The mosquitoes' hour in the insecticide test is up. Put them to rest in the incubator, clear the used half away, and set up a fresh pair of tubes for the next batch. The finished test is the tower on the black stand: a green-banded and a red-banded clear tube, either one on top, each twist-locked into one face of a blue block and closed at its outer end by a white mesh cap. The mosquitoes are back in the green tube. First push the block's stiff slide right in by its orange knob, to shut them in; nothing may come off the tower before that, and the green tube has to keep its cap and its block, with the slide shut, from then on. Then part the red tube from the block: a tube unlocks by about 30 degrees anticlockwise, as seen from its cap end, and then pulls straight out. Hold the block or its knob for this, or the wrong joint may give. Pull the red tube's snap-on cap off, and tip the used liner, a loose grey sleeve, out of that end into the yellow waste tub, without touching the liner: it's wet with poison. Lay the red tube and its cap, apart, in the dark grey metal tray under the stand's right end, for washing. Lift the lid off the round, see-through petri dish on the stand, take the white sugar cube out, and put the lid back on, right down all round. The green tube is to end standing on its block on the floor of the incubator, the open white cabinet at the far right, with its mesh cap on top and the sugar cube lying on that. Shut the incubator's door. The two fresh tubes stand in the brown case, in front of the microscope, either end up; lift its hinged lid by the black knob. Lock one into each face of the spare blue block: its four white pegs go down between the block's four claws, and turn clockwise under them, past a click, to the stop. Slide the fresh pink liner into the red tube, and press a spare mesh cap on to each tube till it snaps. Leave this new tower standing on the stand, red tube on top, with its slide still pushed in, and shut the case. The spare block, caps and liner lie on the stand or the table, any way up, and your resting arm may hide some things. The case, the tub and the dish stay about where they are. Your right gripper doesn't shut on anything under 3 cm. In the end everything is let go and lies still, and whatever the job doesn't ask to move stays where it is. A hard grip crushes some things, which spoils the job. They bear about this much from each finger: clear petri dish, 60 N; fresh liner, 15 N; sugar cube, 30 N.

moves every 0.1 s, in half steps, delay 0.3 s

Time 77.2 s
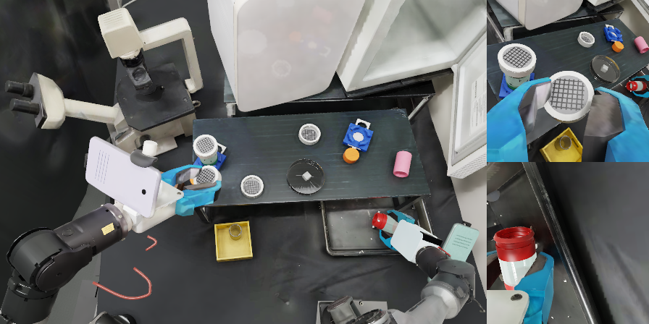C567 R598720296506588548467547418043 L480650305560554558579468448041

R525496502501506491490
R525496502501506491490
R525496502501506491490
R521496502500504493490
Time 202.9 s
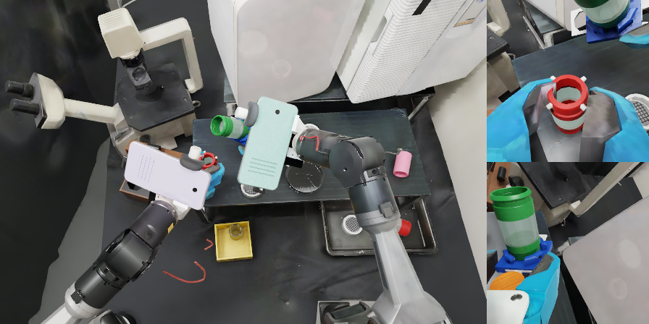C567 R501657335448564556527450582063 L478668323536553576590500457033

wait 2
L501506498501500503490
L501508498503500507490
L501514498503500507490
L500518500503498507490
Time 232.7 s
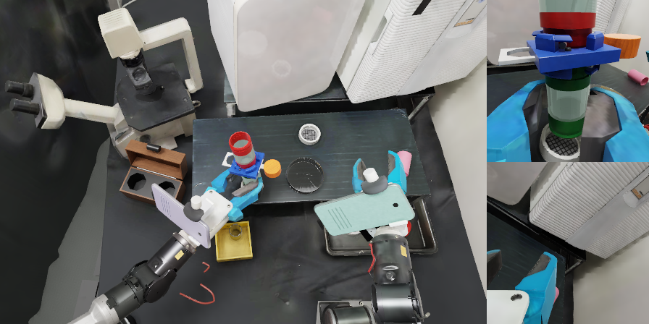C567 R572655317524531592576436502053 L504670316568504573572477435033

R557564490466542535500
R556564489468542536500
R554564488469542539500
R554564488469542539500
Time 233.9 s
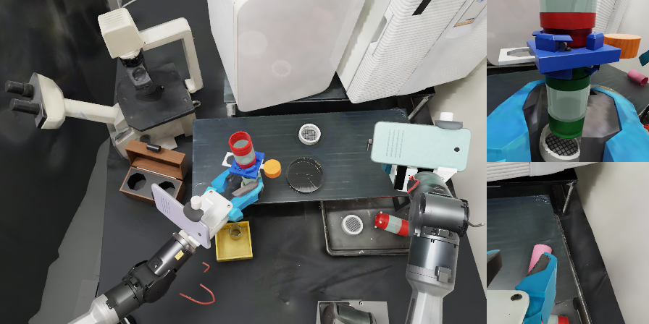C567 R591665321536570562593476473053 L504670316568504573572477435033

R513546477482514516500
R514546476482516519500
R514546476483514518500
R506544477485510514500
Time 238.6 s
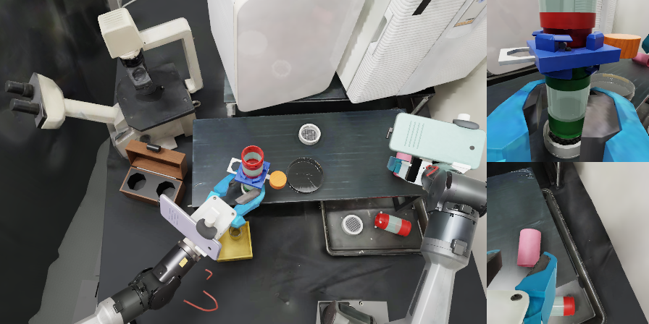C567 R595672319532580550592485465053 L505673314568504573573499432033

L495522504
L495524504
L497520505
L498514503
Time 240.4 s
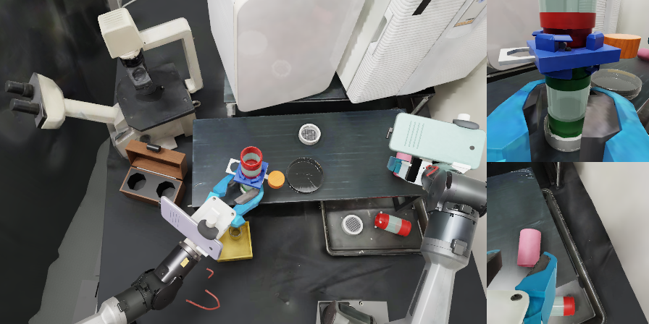C567 R595672319532580550592485465053 L503675315566503575575499434033

L505518496
L505518496497504505490
L503518495497504505490
L503518495497502505490
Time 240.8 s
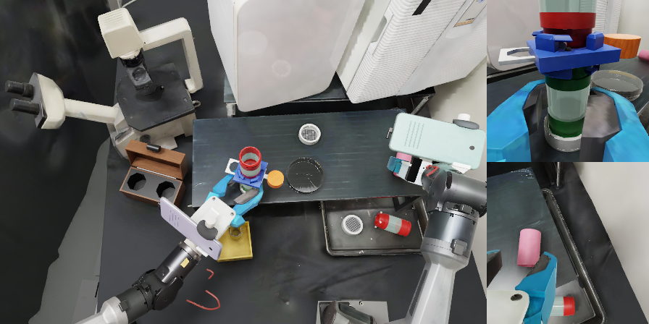C567 R595672319532580550592485465053 L503675315566503575575499434033

L503518495
L502516497
L501516498
L501514498
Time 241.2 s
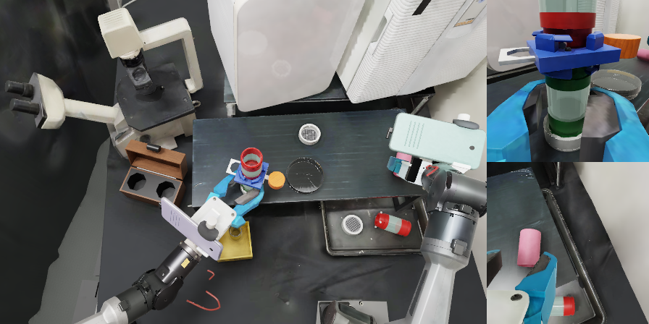C567 R595672319532580550592485465053 L504675315566503575575500433033

L501512498
L500506500
hold
hold
R497498498502500501500 L500492500
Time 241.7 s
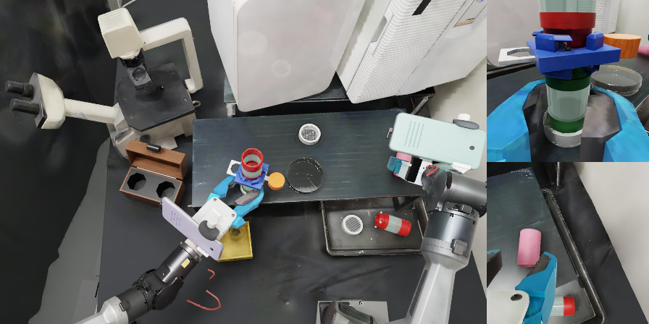C567 R595672319532580550592485465053 L504677315566505575575500433033

R492496497504500501500 L500482500
R498500496506500502500 L499458502
R504498498509500501500 L499436502
R506494502508500498500 L500428517513498502490
R505492503507500497500 L501420537528494505490
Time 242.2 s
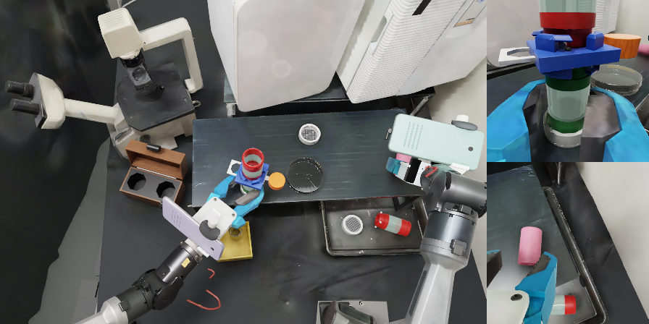C567 R594673318531581550593486465053 L504677314566507574575500433033

R503488502 L503420560542494509490
R503488502 L503418577550496515490
R502488501 L501418559542498506490
R502488501 L504422551535502509490
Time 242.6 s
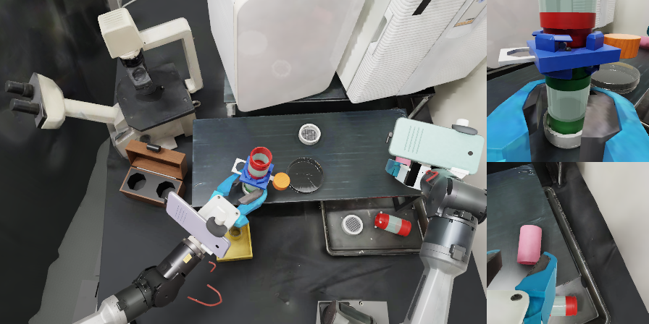C567 R594674318531580551593487465053 L506677317567510574573509433033

R502492501 L505424549530504509490
R503496499 L505426549529504510490
L504428534524504504490
L505430528519502503490
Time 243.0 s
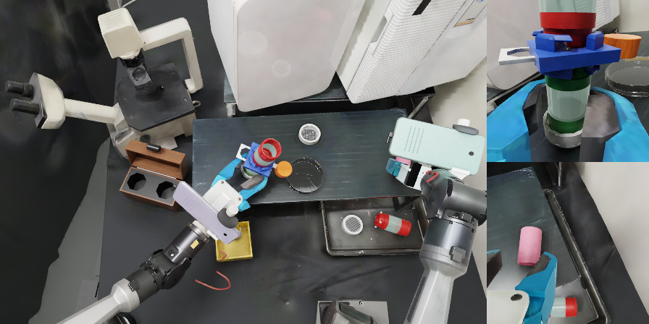C567 R594673318531579553593487465053 L507676328567509574569530434033

L504430527517502504490
L504430527517500504490
L502432526515500503490
L502432526515500503490
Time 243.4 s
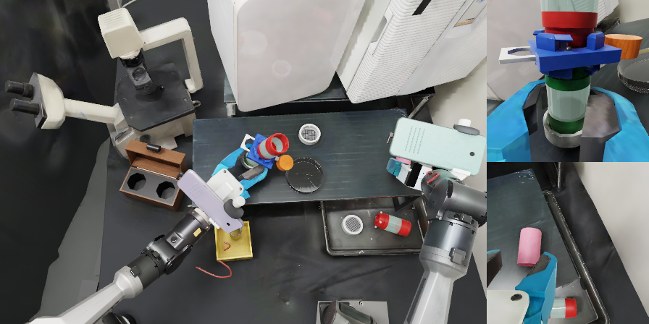C567 R595673318531579553593487464053 L508675332568513573564538434033

L500432522514500500490
L499434519514500500490
L501434520513500502490
L499434519513498499490
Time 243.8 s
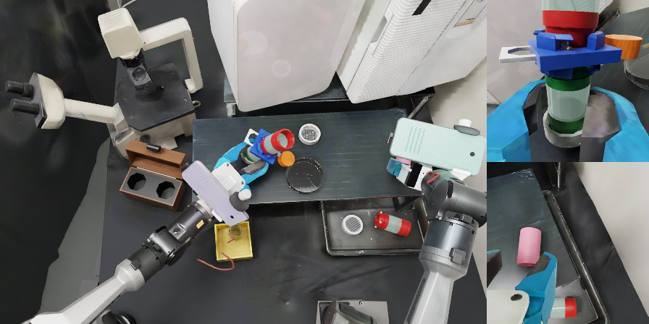C567 R595673318531579553593487464053 L508675334567517572561542433033

L498434513515498496490
L498434511516498491490
L498434511513498487490
L498434511513500487490
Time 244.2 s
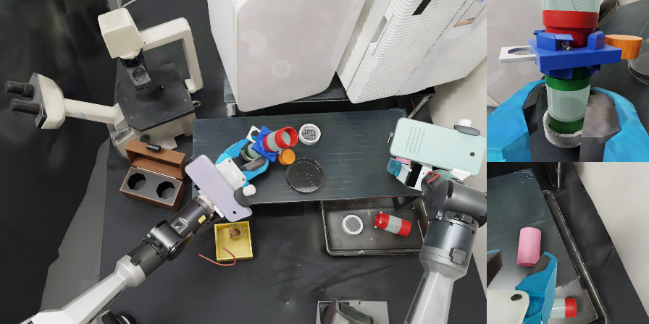C567 R595673318531579553593487464053 L508675336567520572558546433033

L499434509513500487490
L500438507512500489490
L501448506510500492490
L499464502508500496490
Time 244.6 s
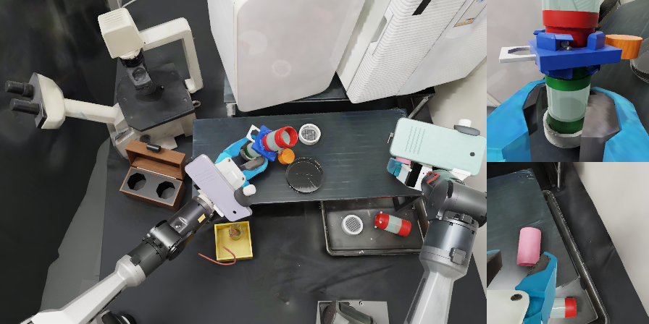C567 R595673318531579553593487464053 L508673336567518572559546434033

L498480499
L497492498
hold
hold
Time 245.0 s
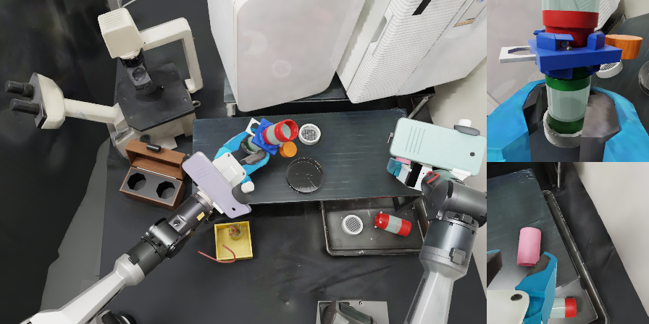C567 R595673318531579553593487464053 L509668337567513573561546436033

hold
hold
L500504500
L500504500
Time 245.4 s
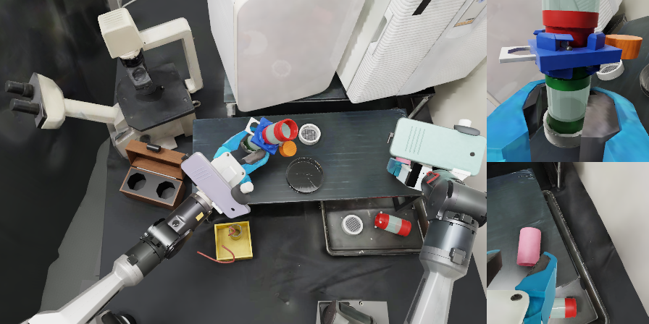C567 R595673318532579553593487464053 L508667337567513573561547436033

hold
L500504500
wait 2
R501506503
R502512504
R503522507
R503530509
R505534511
R505534511
R504526508
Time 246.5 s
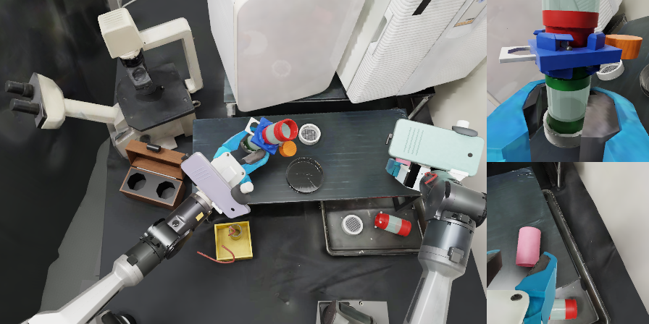C567 R595676319531579553592487464053 L508667337567513573561547436033

R504522508
R504522508
R504524508
R504524505
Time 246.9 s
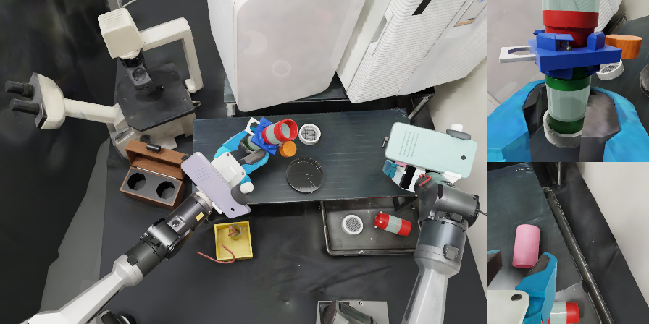C567 R595679320532578554593487464053 L508667337567513573561547436033

R504526505
R504528505
R504524505
R504518505496500502495
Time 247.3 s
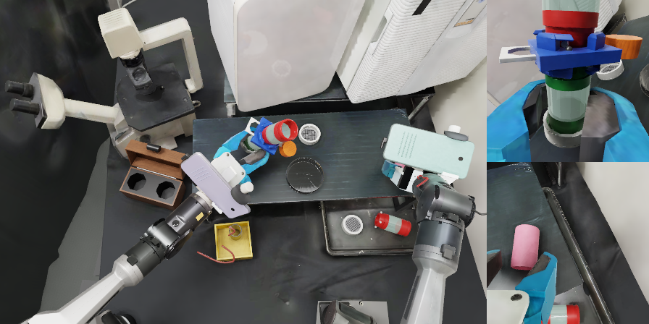C567 R596682321532578554592487464053 L508667337567513573561547436033

R502514504496500502495
R503512502497498501495
R503508502497498501495
R501510503497498501495
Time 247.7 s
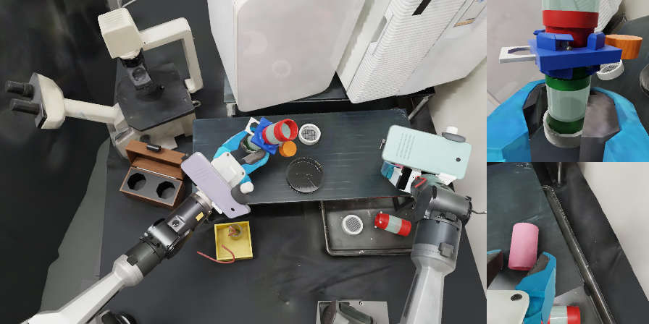C567 R596684321532578554592487464049 L508667337567513573561547436033

R499508502497498501495
R500508500496498499495
R500508500
R499506497
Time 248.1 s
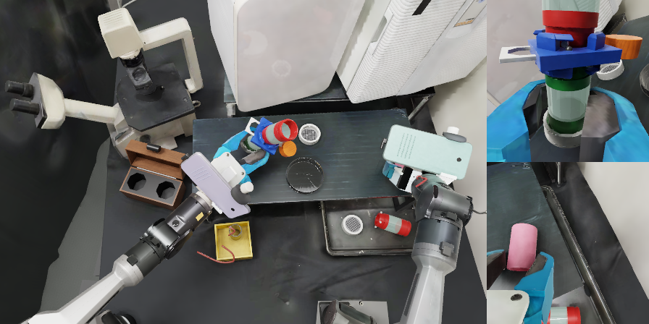C567 R596684322531578554592488464041 L508667337567513573561547436033

R498506496
R499506494
R499506494
R499506494
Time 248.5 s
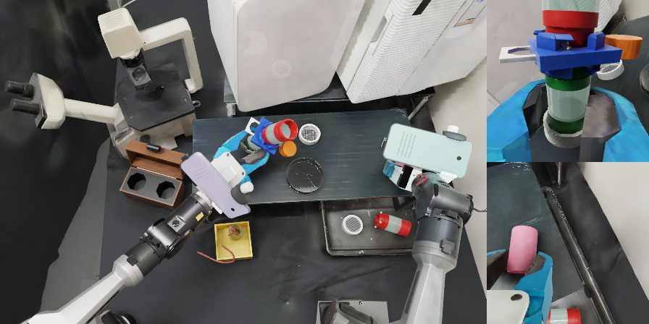C567 R596684322531578554593488464039 L508667337567513573561547436033

R499506494
R499506494
R499506494
R499506494
R499506494
R498504496
R498504496
R499504497
R499504497
R499504497
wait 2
R501502498500502500495
R498502499500502500495
hold
R502502497
R502504497
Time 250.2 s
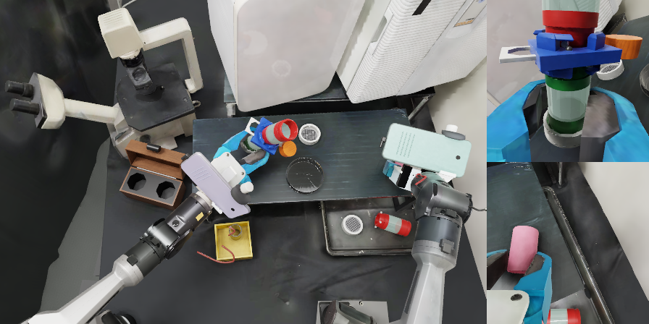C567 R596684322531578554593488465035 L508667337567513573561547436033

R502504497
R502502497
R501504496
R501504496
R502502497
R499502497
R501502498
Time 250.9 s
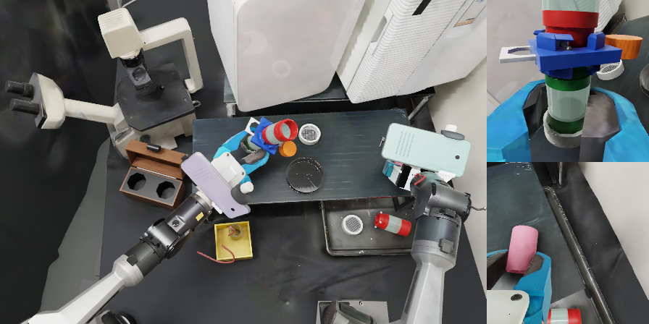C567 R596684322531578554593488464035 L508667337567513573561547436033

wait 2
R501492498 L499498504504500498490
R499482497 L499496509508500498490
R500458500 L498494525519500503490
R500434500 L496494538529500507490
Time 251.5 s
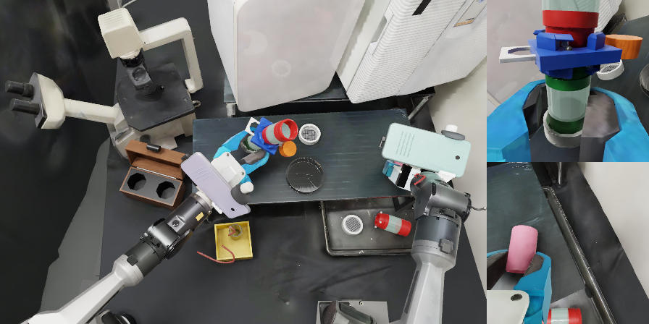C567 R596684322531578554592488464035 L508668337567513573561548436033

R490416510507488490500 L495494547526500518490
R485400526513480480500 L496492548521500526490
R477398538520470470500 L499490538512500525490
R466396540524466465500 L501484527507498519490
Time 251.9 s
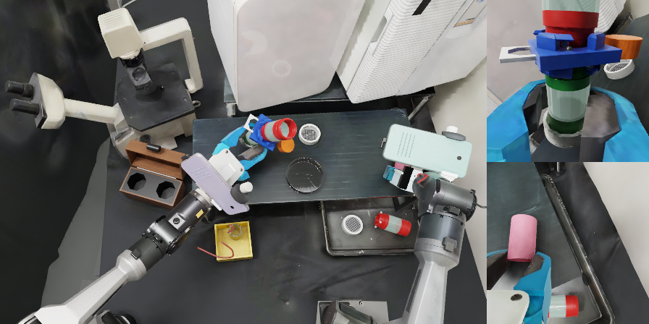C567 R595682317530583547593484467035 L507668343566509574557558442033

R463398540525462464500 L503486514502498511490
R461404539525462464500 L502492508
R460406538526460465500 L504496505
R457406538526460465500 L502496504
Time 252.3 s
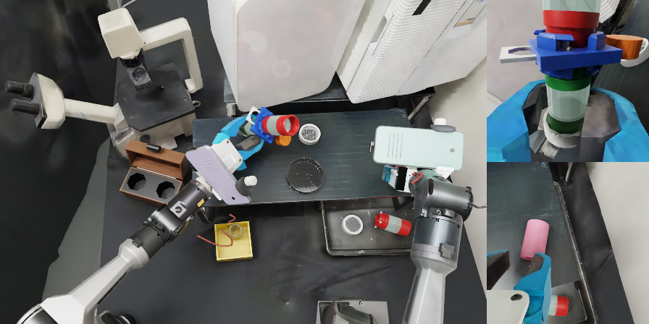C567 R591676318533579552594472483035 L506667347565512575551566445033

R456404540526460465500 L502494504
R454402539528460466500 L502492504
R453402538527460467500 L503492502
R449402536527460467500 L502496501
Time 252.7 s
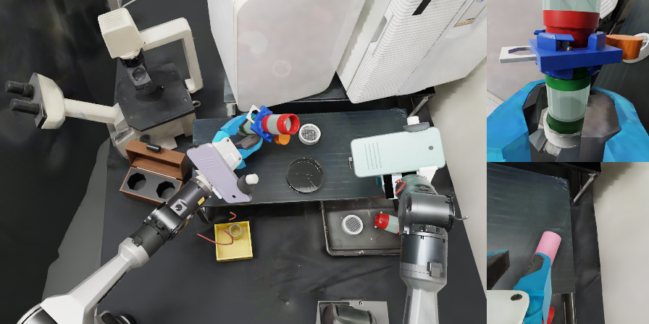C567 R586671318535572560589455502035 L506667348565514575550567445033

R448402535527460467500
R449402533527458467500
R447402532527458467500
R443402531527458467500
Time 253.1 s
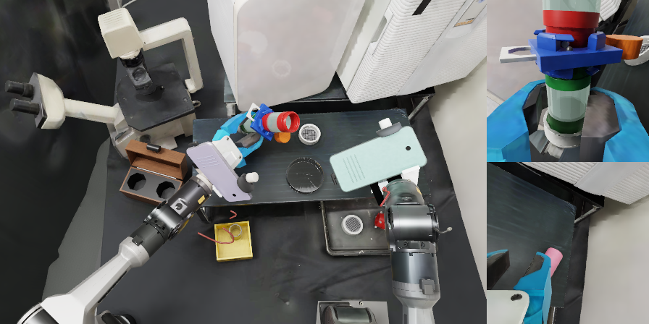C567 R580665320534564569577439519035 L506666348564513575551566445033

R439404529527458467500
R440404527527460470500
R440402524527460470500
R438402523527458470500
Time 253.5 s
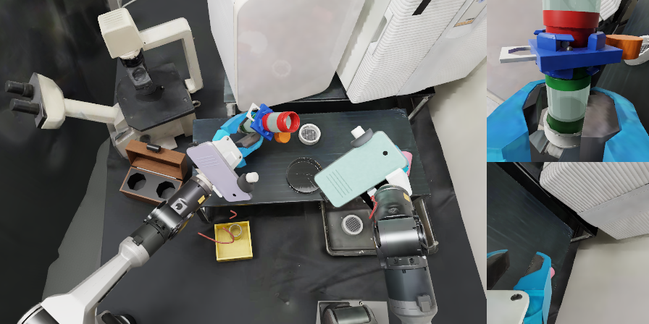C567 R573659322530556577556424533035 L506667348564513575551566445033

R435402521527458470500
R433404520527458470500
R433404517527458470500
R434404516527460470500
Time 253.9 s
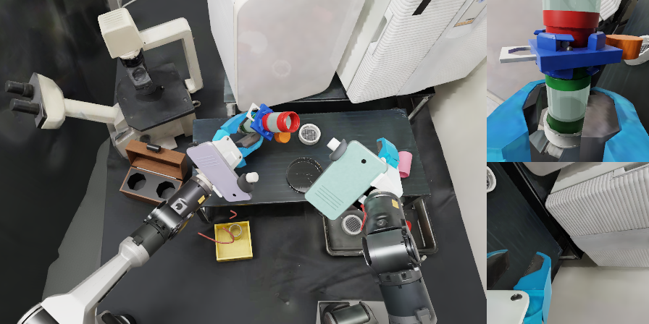C567 R568654323524549584537416539035 L506667348564513575551566445033

R432404514529460469500
R431404513529460469500
R430404511527460470500
R428404507527460470500
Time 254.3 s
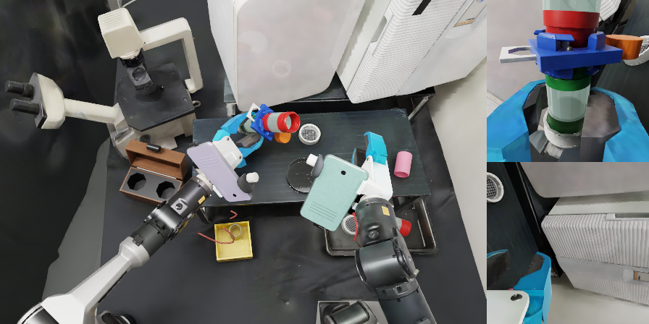C567 R561648324517542589511409541035 L506667348565513575551566445033

R426406506527460470500
R427406504527460470500
R426406503527462470500
R425406500527462470500
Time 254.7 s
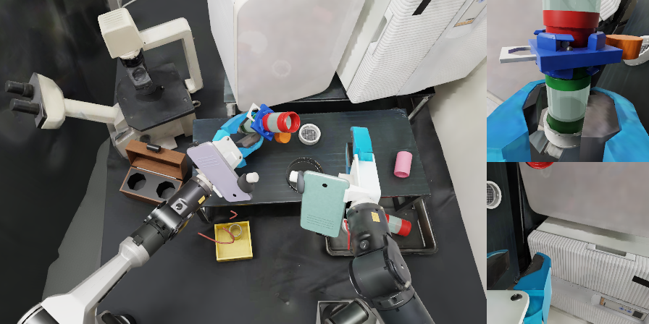C567 R553642325508534594481408535035 L506667348565513575551566445033

R426408498526462472500
R432412497527466475500
R440418496525472485500
R445430499523476494500
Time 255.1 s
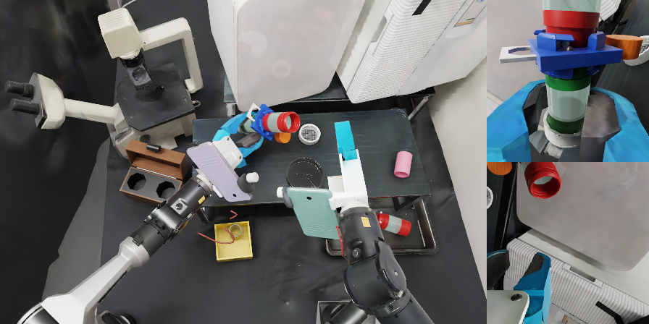C567 R545637326499529596456414526035 L506667348565513575551566445033

R450442502520480499500
R450448502518482502500
R451448501517482504500
R456450501515484506500
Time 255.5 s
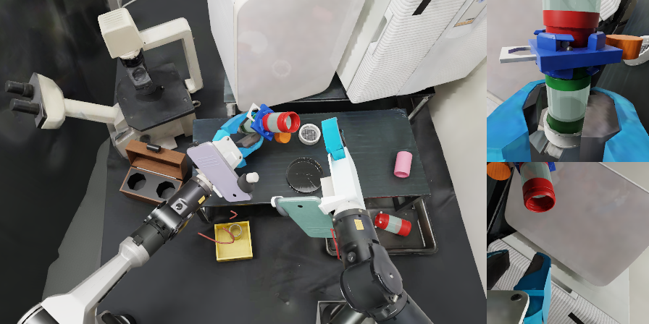C567 R541635327495526596446418519035 L506667348565513575551566445033

R457454502514486507500
R457456502513488509500
R457460502514488512500
R461458500513488513500
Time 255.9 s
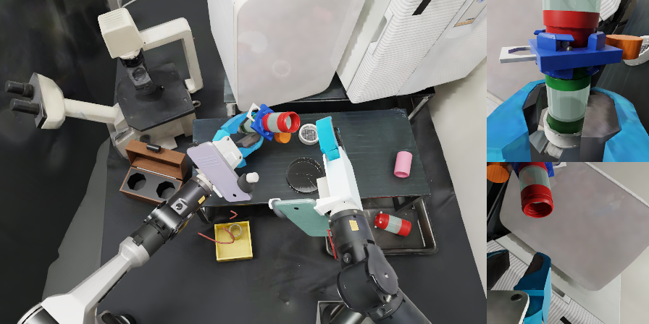C567 R539635327493524597443420516035 L506667348565513575551566445033

R464460500511488512500
R464456500511488512500
R464454500510488510500
R464454500510488510500
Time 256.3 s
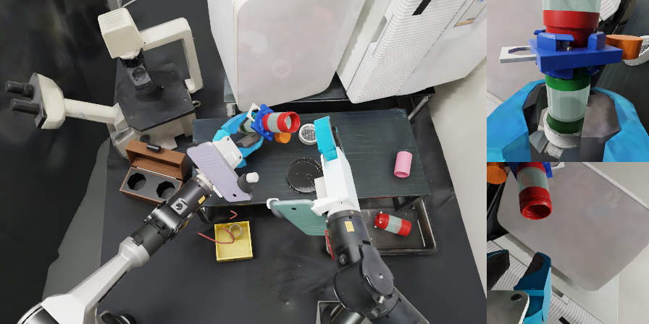C567 R538635327493523597444419515035 L506667348565513575551566445033

R465454498512488511500
R472456498509490511500
R482464498509492508500
R491478499504496505500
